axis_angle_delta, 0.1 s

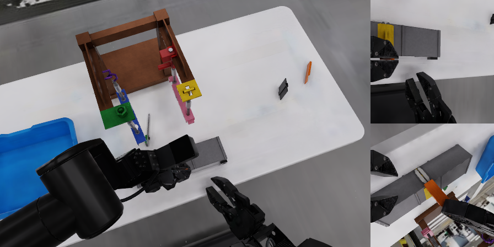R 293 -92 51, 88 31 -36, 48 -53 70, 32. L 346 -21 130, -1 -51 -86, -100 0 1, 1. Camera 227 17 817, 33 -11 -94, -32 -95 0

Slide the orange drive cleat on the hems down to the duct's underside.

right position: 0.0 0.0 0.0; rotation: 0.16 -0.36 0.92 0.1; gripper: 3.1
left position: 0.2 0.1 -0.1; rotation: -0.23 -0.57 0.79 0.1; gripper: 0.0
